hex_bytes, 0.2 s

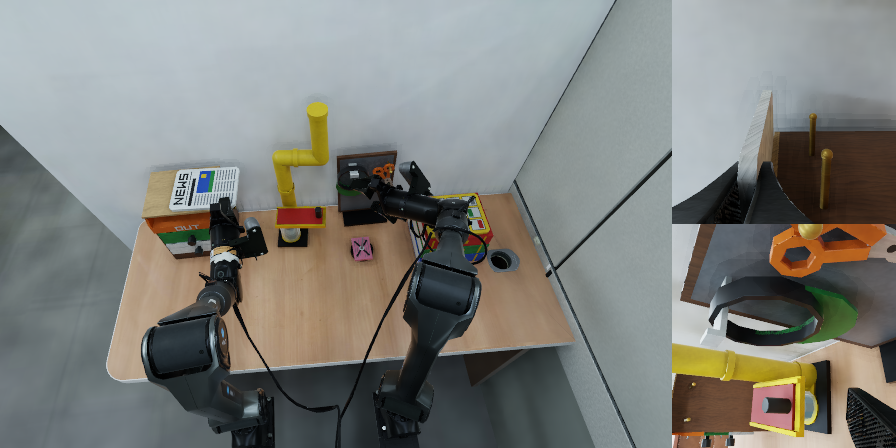R 58 724 563, -73 39 57, 49 87 4, 99. L -267 700 525, -15 0 99, 0 100 0, 8. Camera 916, -2 83 55, 100 2 0

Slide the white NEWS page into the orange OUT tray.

8008008008008008000087FD7FA7F97F67FA7FFFFF
